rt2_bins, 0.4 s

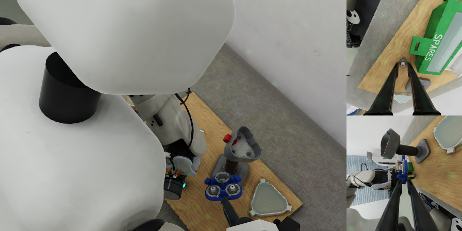R 205 -96 113, 42 85 -31, -3 -33 -94, 7. L 197 19 31, 1 0 -100, 77 64 1, 15. Camera -46 -261 819, 34 44 -83, 79 -61 0

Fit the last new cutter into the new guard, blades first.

0 128 128 128 128 128 128 255 128 128 126 128 128 128 170
